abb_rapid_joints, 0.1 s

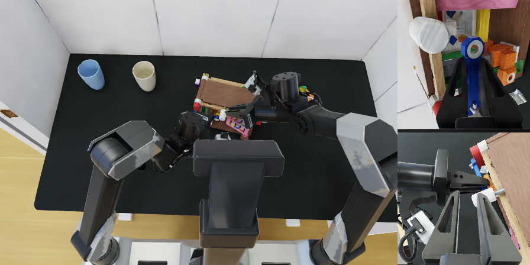R joints 28 103 -64 -6 33 -6, 358 -43 215, 26 82 -50, 79 -48 -38, 21. L joints -45 119 -45 -53 16 83, 383 14 118, 75 -44 -50, -49 14 -86, 15. Camera -30 40 968, 39 1 -92, 1 -100 -1
T_ROB_R: MoveAbsJ [28.4,102.8,-63.8,-6.4,32.8,-6.2], vmax, fine, tool0;
T_ROB_R: g_MoveTo 21.4;
T_ROB_L: MoveAbsJ [-44.5,119.3,-45.5,-53.2,15.7,83.0], vmax, fine, tool0;
T_ROB_L: g_MoveTo 15.5;

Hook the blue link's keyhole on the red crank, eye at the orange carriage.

T_ROB_R: g_MoveTo 21.8;
T_ROB_L: MoveAbsJ [-45.8,119.8,-47.0,-50.7,19.0,85.9], vmax, fine, tool0;
T_ROB_L: g_MoveTo 0.0;
